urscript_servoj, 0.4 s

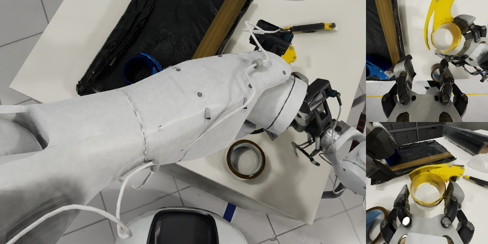R joints 10 -19 -34 -108 -13 -3 -17, 493 -179 104, 70 68 -21, 69 -72 0, 91. L joints 132 101 -141 -78 -74 33 -34, 459 -110 158, 36 -15 -92, -38 -92 0, 63. Camera 231 15 760, 24 2 -97, 8 -100 0
servoj([0.1697, -0.3284, -0.5893, -1.8922, -0.2322, -0.0509, -0.2924]) # right
rq_move(61) # right
servoj([2.3119, 1.7614, -2.4681, -1.3612, -1.2948, 0.5674, -0.5903]) # left
rq_move(122) # left

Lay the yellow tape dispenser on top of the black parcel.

servoj([0.1710, -0.3315, -0.5852, -1.8889, -0.2314, -0.0493, -0.2962]) # right
rq_move(106) # right
servoj([2.4601, 1.9424, -2.4015, -0.8201, -1.2050, 0.5906, -1.0672]) # left
rq_move(123) # left
